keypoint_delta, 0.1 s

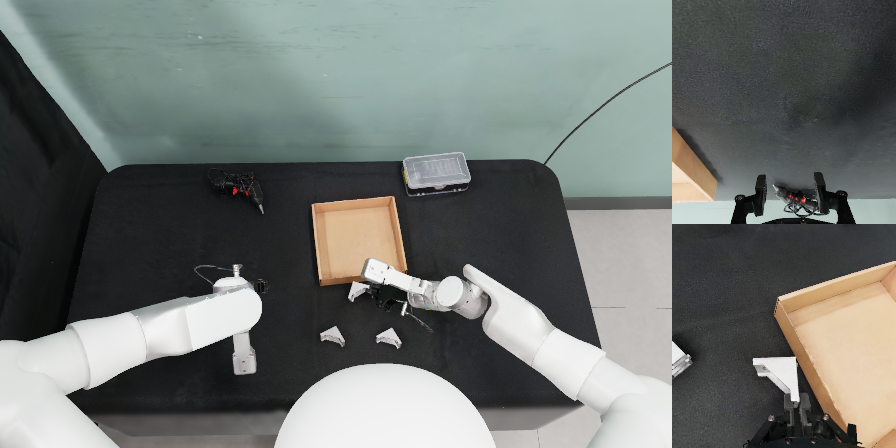R 75 1139 464, -62 70 36, 31 -20 93, 6. L -194 1085 449, -6 87 49, -99 0 -11, 46. Camera 1186, 0 88 48, 100 1 0

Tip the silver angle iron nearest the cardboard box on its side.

R507516494493489510493495498 L500500500495500500504500500
